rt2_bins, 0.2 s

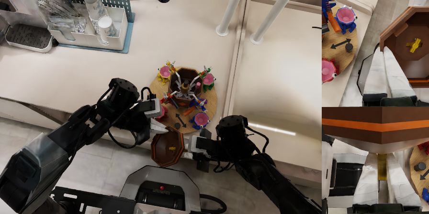R 253 -15 184, -5 81 -59, 100 3 -6, 10. L 305 41 214, 4 -80 -60, -93 -24 26, 4. Camera 164 24 935, 27 5 -96, 17 -99 0

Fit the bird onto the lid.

0 128 128 128 128 132 133 255 128 125 131 127 114 113 255
